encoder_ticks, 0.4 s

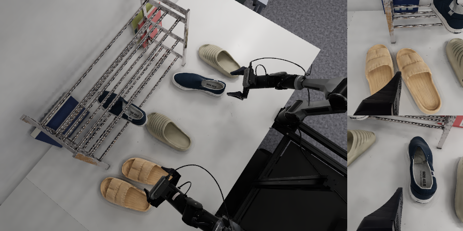R joints -11 75 -19 -68 -29 45, 304 -252 114, 75 33 -57, 40 -92 0, 100. L joints 5 65 -38 -24 17 28, 329 299 191, 77 -5 -64, -6 -100 1, 99. Camera 266 277 1193, 15 -22 -96, -82 -58 0
1921,2898,1828,1273,1717,2555,100,2110,2793,1621,1773,2244,2362,99

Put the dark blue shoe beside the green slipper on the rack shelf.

1920,2900,1827,1272,1715,2555,100,2179,2734,1668,1639,2262,2526,100
